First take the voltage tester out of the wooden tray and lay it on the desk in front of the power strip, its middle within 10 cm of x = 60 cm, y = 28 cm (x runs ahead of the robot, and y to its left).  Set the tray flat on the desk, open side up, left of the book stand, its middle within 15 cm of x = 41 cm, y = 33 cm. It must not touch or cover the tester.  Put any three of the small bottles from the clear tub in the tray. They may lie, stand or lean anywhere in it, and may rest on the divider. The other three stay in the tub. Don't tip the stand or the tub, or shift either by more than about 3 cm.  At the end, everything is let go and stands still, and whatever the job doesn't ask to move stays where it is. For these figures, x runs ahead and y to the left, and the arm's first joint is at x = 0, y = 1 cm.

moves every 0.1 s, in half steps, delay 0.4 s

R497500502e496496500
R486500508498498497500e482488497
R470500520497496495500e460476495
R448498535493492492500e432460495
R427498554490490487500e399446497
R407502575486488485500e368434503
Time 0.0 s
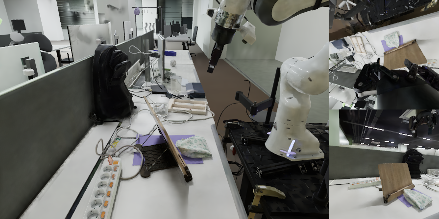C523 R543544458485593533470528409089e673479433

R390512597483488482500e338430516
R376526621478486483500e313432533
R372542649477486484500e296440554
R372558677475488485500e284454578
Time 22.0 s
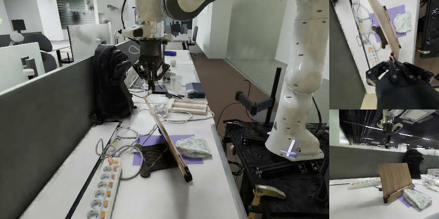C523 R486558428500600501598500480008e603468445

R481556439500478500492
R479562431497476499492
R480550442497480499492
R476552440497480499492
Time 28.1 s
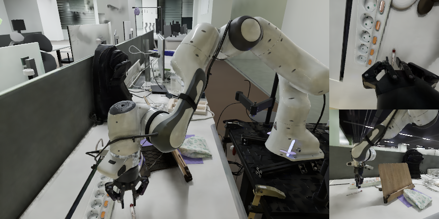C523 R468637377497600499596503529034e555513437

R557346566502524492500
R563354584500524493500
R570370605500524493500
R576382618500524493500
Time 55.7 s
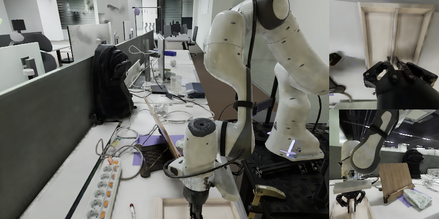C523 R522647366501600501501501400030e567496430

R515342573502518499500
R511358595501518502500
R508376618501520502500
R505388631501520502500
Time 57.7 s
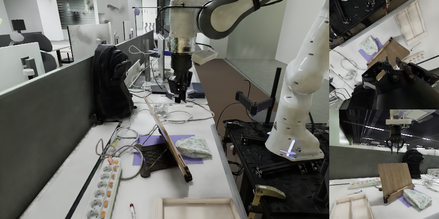C523 R512567434501600503445503416035e627465435

R495484515
R497496499
R498498497
R498498497
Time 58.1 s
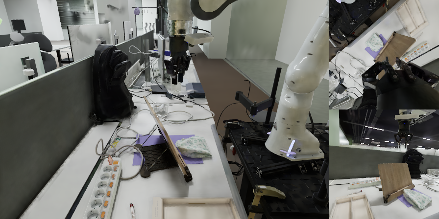C523 R510555451500600501436501423035e628465435

R496498498
hold
hold
hold
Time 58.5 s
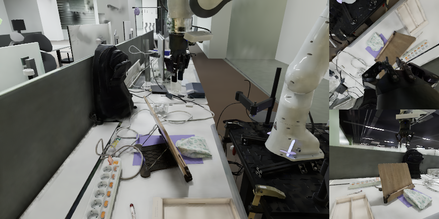C523 R510554452500600501436501423035e628465436

hold
R495500503e493500504
R479498519496506500500e477498516
R453498543492514502500e453498534
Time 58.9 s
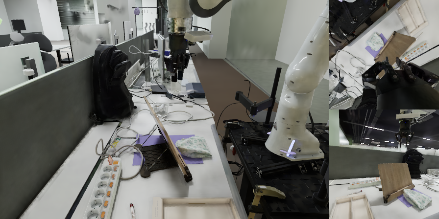C523 R510554452500600501437501422035e628465435

R423502578488524503500e423500559
R393514614484536505500e391506587
R372532653481546504500e364518612
R358556694483554503500e344534633
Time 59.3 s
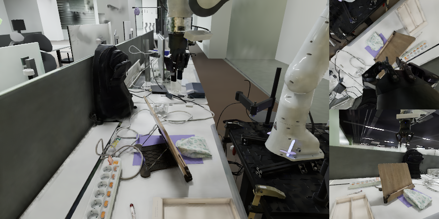C523 R509553453500600500436500423035e626465436

R360584728486562499500e330556645
R393576669492546498500e368550612
R403594691495550496500e371568619
R417614720499556494500e375588624
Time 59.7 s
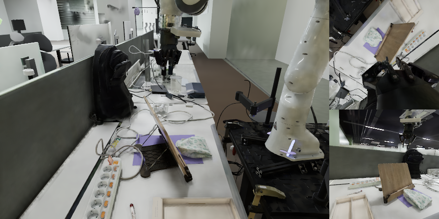C523 R498553470495600492426491434035e617465445

R436588672501546495500e404572593
R451616707503550494500e402594606
R469644729508554491500e403616612
R476616678508544491500e425594585
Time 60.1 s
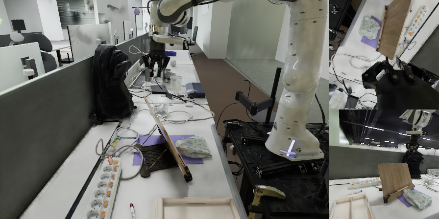C523 R485563499492599486412487455035e599472462

R493640694510546489500e424614593
R508654701513548486500e428628591
R526666712516550484500e434642589
R519630656514536487500e449614567
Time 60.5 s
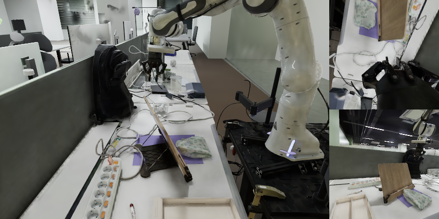C523 R481581534492599488403489480035e586484479

R522628640514532487500e455614558
R523614619516528488500e464604546
R523598607518526487500e468594537
R518578582515520489500e476576526
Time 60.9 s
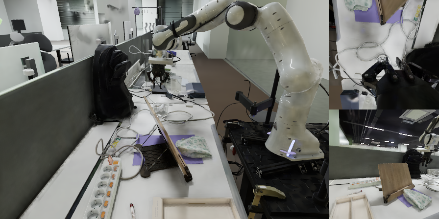C523 R486598558494599491400494498035e580497490

R504552551512514493500e480554514
R493530527510508494500
R486516513510506494500
R487510505510504494500
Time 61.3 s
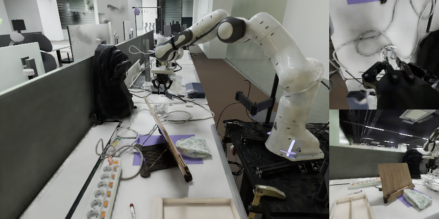C523 R493613575497600494401498511035e577510498

R490512503509504492500
R494516501509504492500
R494516501508504493500
R497512502505502497500
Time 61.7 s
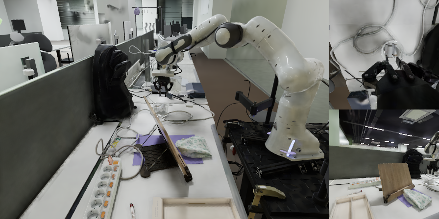C523 R493617580497600496401498514035e576514500

R499506505
R501502506
R503498505
R501496502
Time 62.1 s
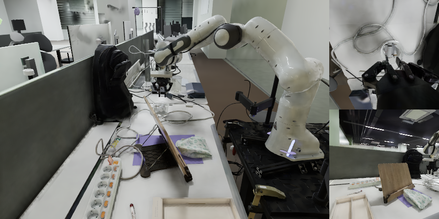C523 R492618579500600498401500515035e575515500

hold
hold
hold
hold
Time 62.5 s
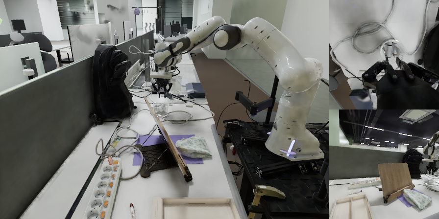C523 R492618580501600500401501516035e574516499

R501526481
R502546468
R503556461
R504562467
R503558477
R503550485
R503542489
R502534492
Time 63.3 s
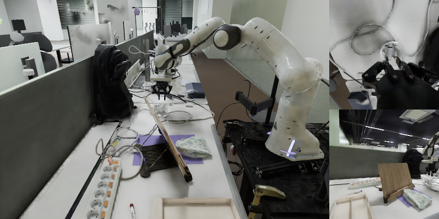C523 R492623578500600500401500515035e574516499

R500528493
R500524493
R499522494
R499522494
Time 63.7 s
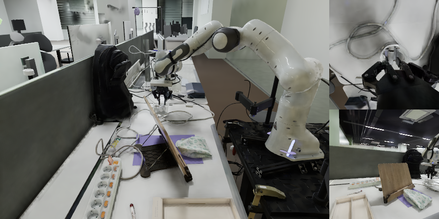C523 R493631577500600500401500515035e573519500

R499522494
R497516495
R497512495
R497506495
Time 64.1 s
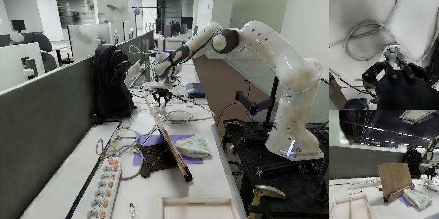C523 R493634576500600500401500515035e573520500

R495504496
R495502496
R495502496
R498504497
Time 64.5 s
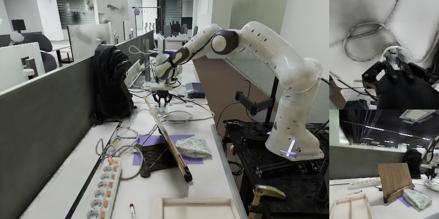C523 R493636576500600499401500515035e572521500

R498502497
R499502498
hold
hold
hold
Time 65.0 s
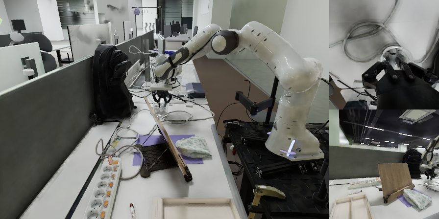C523 R493636576500600500401500516035e572521500

R501500502500500500466
R501500502500500500466
R501500502500500500469
R503500501500500500478
R501500502500500500478
R501500502500500500478
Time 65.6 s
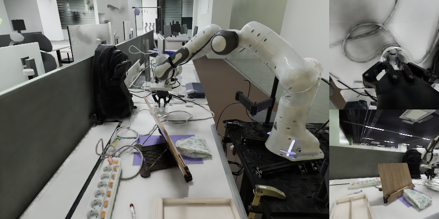C523 R492636576500600500401500516023e572521500

R499454503
R496410505
R497368502
R502338496
R509370492
R514416487497500495490
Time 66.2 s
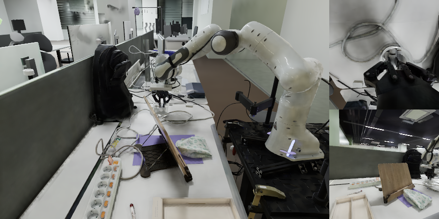C523 R492635576499600500401499516022e572520500

R517464485497500495490
R517494485497500495490
R517504485497500495490
R516500488
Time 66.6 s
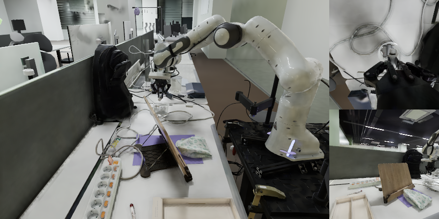C523 R490616578498600501401498516022e574514498

R513496490
R509492495
R507490496
R505490497
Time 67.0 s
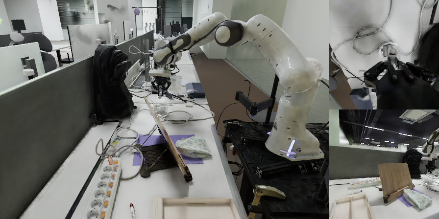C523 R491615577499600500401499516022e575512497

R503492498
R502496499
hold
hold
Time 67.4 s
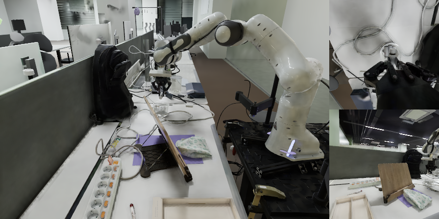C523 R491615576500600500401500516022e575512497

hold
hold
hold
hold
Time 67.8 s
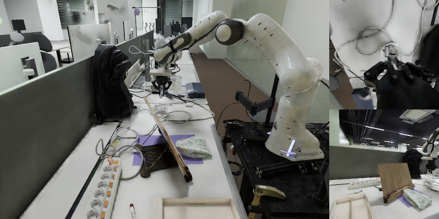C523 R492614576500600500401500516022e575510497

R502474460500490500490
R506448420498482501490
R511422380497472499490
R514402357498466501490
R521396349498462501490
R527398348499460503490
R533404351499460503490
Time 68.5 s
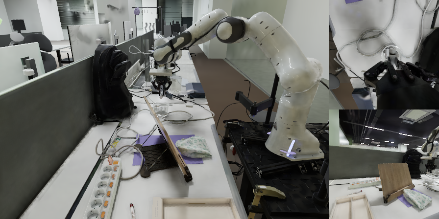C523 R492610569502600499401502511022e577504493

R533408354499460503490
R532410356499460503490
R530408357498460501490
R530408357498460501490
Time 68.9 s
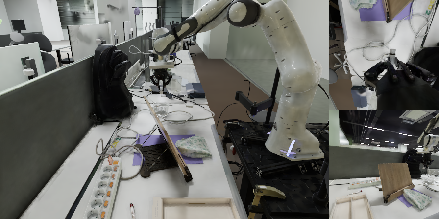C523 R492597550503600498400503497022e582490483

R530406360498460501490
R528406361498460501490
R525406360498460501490
R522406360497460502490
